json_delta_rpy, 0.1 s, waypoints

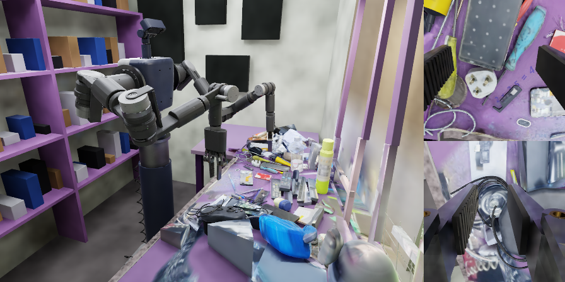R 443 -251 173, 1 0 -100, 96 -26 1, 26. L 589 245 123, 7 1 -100, 15 -99 0, 67. Camera 757 -1145 664, -32 88 -34, 94 35 0

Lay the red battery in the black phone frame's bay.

{"right": {"position": {"x": 0.2, "y": 0.1, "z": 0.0}, "rotation": {"roll": 0.1, "pitch": 0.1, "yaw": 0.1}, "grip": 0.38}, "left": {"position": {"x": 6.3, "y": -46.0, "z": -17.7}, "rotation": {"roll": 0.7, "pitch": 0.8, "yaw": -6.5}, "grip": 0.91}}
